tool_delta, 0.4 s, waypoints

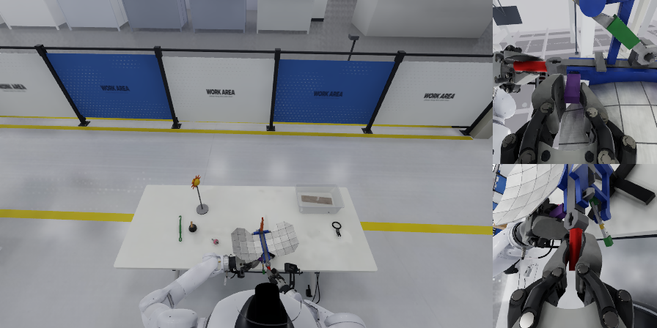R 120 1169 409, -49 33 80, 70 71 13, 17. L 64 1169 469, 100 -2 10, -10 -2 99, 18. Camera 1323, 0 71 70, 100 0 0

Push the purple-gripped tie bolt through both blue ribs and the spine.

R500500500500500500489 L500499508500500500482
